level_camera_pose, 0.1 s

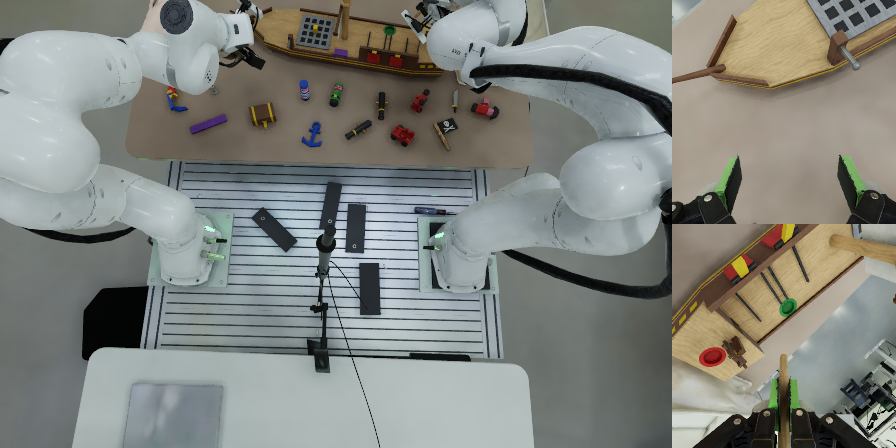R 237 772 761, -15 84 52, -69 -47 55, 10. L -234 893 720, 20 86 48, 80 14 -59, 87. Camera 1003, 1 97 25, 100 -1 0
R559693440485584552431453555010 L441723430520586548580514441087

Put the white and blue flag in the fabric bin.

R575696440482585549455449573000
